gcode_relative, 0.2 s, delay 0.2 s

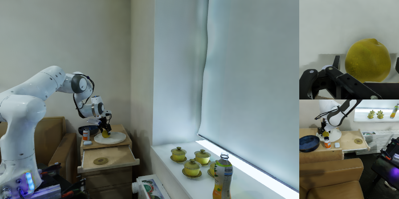R 703 359 74, 26 1 -97, -2 100 1, 85. Camera -204 -847 558, 77 62 -13, 62 -78 -1

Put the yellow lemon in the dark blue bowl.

G91 G1 X-0.1 Y-0.1 Z0.5
